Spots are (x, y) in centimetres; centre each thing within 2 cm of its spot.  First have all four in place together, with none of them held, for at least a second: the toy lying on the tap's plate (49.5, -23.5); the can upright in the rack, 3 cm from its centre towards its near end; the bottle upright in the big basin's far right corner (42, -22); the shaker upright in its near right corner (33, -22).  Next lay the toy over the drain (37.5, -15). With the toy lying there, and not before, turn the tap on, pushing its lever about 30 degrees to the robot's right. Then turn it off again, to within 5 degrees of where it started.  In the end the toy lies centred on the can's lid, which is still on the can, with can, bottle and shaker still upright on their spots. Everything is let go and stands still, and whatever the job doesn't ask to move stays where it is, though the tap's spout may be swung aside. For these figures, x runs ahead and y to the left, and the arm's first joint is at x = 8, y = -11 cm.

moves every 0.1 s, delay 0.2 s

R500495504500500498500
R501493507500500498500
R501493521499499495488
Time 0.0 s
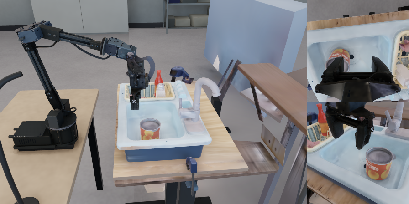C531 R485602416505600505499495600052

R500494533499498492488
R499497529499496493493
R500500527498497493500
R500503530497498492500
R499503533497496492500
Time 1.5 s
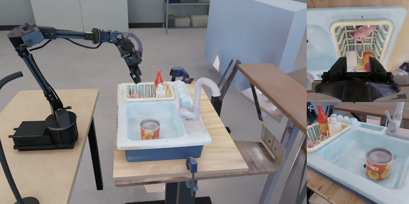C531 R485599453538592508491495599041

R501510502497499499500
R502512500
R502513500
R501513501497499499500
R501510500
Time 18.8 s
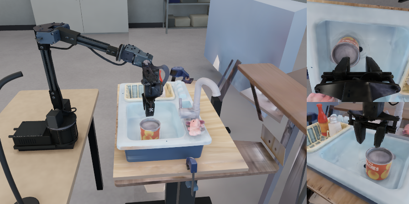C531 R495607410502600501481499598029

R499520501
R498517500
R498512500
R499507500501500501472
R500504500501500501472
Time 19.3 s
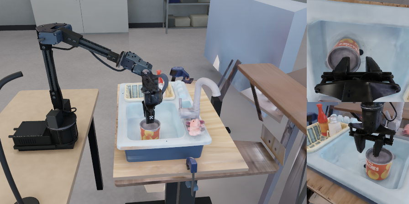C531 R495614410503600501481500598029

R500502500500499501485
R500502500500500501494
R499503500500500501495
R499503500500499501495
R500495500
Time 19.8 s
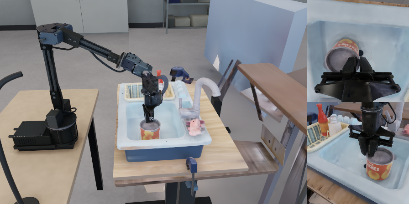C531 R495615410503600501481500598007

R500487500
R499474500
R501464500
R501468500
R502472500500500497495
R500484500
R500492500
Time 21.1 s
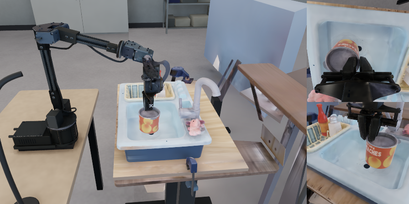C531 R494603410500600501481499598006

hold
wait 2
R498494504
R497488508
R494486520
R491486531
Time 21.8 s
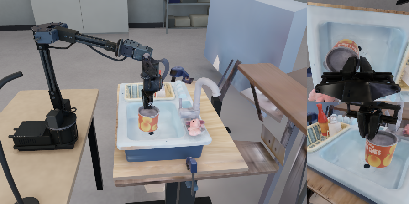C531 R493600411499600501481499598006

R491489530
R491492530
R490493533
R489493536
R491494537
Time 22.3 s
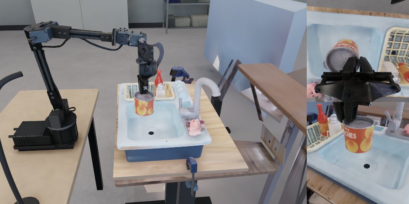C531 R490595424501600502482499598006

R493495537
R494495537
R496496538
R498499539
R499500538
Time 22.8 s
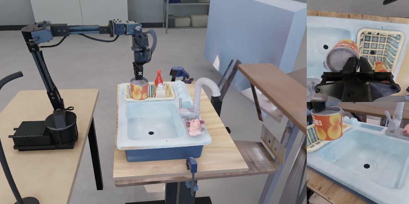C531 R485591441501600503482498598006

R499511536
R500520533
R500520527
R501526518
R502530512
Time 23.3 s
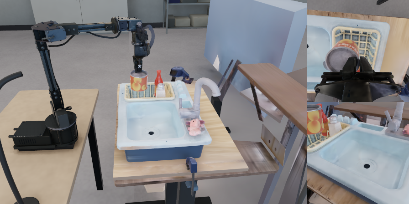C531 R484594459499600502481498598006

R501529508
R500525506
R500520504
R500519502
R499517501
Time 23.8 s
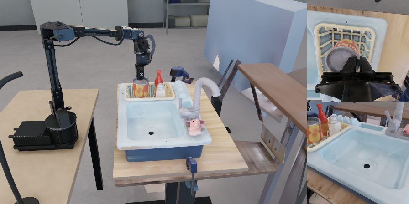C531 R486603463501600504480497598006

R499515501
R500511501
R500511501
R500512501
R500512500
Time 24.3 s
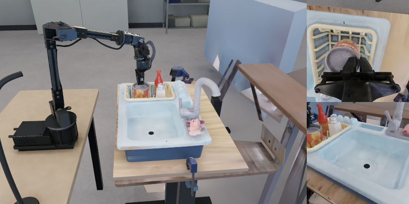C531 R486608463501600503481497598006

R500511500
R500508500499500500514
R500506500499500500512
R500505501499500500508
R500505501
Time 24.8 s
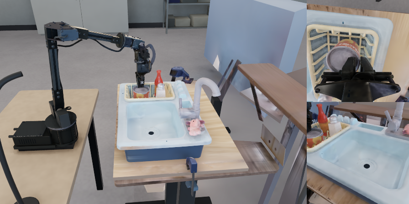C531 R486611463501600503481497598012

R500505500
R500505500
R499503500
hold
hold
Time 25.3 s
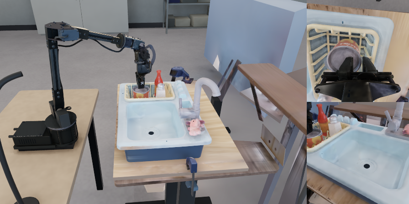C531 R486612463501600503481498598017

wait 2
R500491500
R500483500
R507466498500502500521
R514452497501503499521
R526450497501505499512
R533451496501505499500
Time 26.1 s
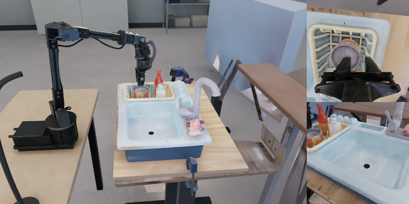C531 R486605464498600501481499598030

R531468497501504499500
R523490499500503501500
R516496500
R512496500
R510496499
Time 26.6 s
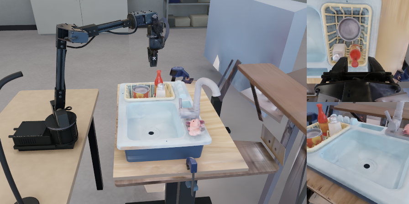C531 R498588464501600502487498599037

R506497498500501500500
R504502498
R503504498
R503506497
R503507497
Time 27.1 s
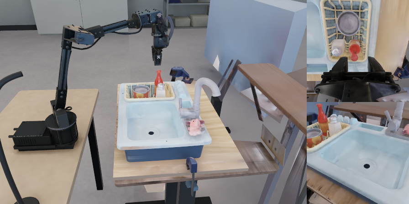C531 R501587465501600502488498599037

R502504497
R501501498
R502500498
R502500498
R501500497
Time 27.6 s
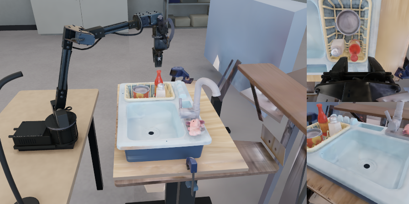C531 R502589465502600502488498599037

R501499497
R501499498
hold
hold
hold
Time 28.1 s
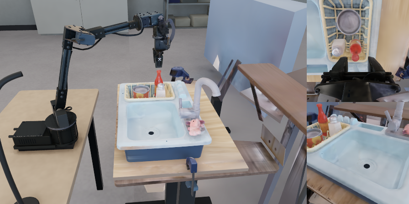C531 R502589464501600502489498599037

R501506500
R502512500
R501519500
R500524500
R499521500
R499515500
R500510500
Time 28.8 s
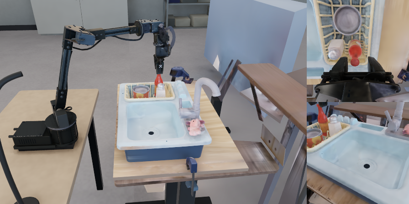C531 R503596464502600503489498599037

R499509500
R500506500500500501463
R499503500500500501463
R499501501500500501477
R499501501500500501485
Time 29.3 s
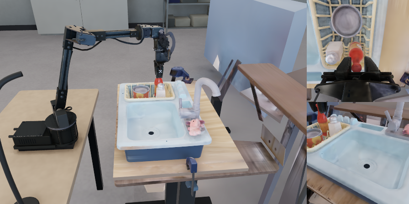C531 R504600464502600502489498599016

R499502501500500501485
R499501501500500501485
R499494501
R499488501
R499478500
R500467501
R501471501
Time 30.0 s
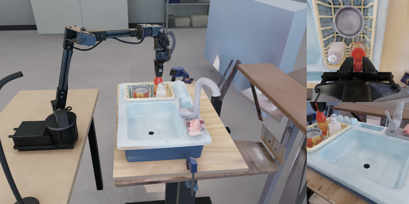C531 R503598464501600501489499599016

R500478501
R499489501
R500496501
hold
hold
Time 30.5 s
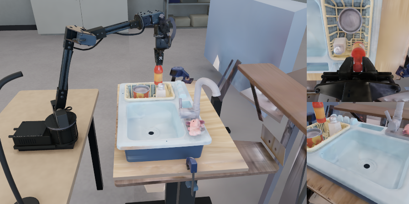C531 R503588464502600502489498599016

hold
hold
hold
hold
hold
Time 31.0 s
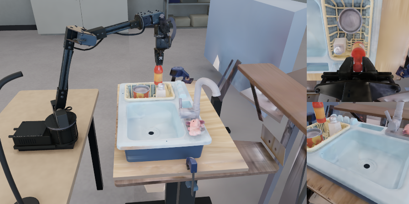C531 R503588464501600502489498599016

R500491500
R500482499
R501466495
R502456490
R504467479
R507482468
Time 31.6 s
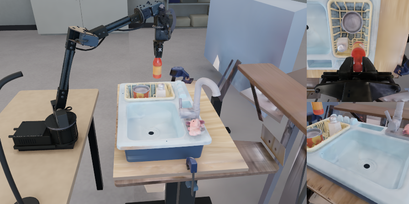C531 R502578463500600501488499599016

R505492473
R504502473
R502512470
R502513467
R502507474
